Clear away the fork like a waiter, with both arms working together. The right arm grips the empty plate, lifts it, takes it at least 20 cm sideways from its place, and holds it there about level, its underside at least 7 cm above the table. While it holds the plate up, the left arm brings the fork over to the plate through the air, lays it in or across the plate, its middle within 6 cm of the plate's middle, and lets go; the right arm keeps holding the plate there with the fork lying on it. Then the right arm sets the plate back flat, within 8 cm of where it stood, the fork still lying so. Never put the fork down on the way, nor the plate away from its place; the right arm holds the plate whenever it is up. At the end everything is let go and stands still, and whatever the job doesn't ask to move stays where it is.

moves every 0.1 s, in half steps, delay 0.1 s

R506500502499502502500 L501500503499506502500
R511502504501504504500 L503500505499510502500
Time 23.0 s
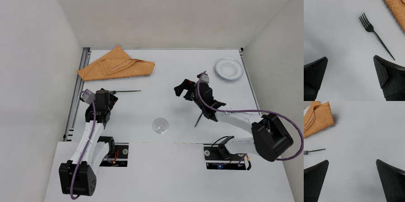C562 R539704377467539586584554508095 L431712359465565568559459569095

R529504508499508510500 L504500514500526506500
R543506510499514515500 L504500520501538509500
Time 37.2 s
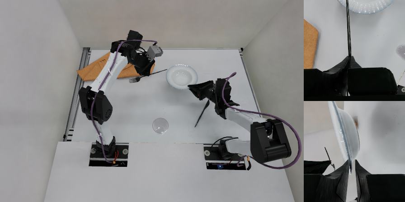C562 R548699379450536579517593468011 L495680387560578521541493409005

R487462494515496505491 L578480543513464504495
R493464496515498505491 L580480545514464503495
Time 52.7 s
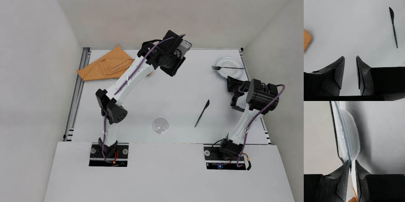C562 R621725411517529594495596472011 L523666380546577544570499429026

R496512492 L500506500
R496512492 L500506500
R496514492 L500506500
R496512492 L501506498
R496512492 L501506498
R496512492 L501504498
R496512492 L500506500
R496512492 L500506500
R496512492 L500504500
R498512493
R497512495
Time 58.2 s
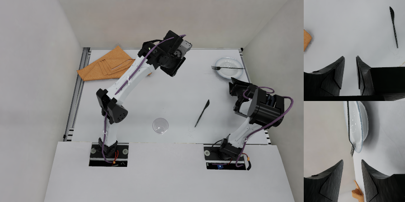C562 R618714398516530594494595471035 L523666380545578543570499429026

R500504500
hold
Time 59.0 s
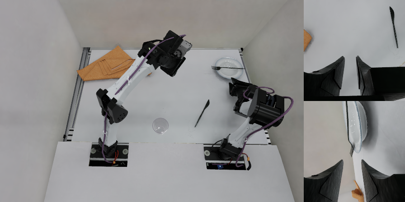C562 R618715398516530594494595470035 L523666380545578543570499429026

hold
hold
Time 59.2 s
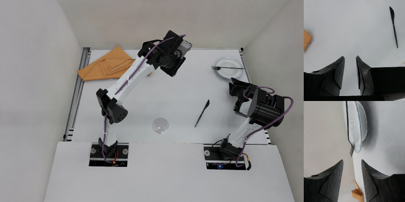C562 R618715398516530594494595470035 L523666380545578543570499429026

hold
hold
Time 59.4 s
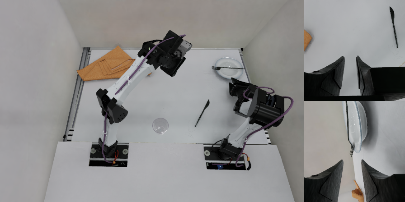C562 R618715398516530594494595470035 L523666380545578543570499429026

done
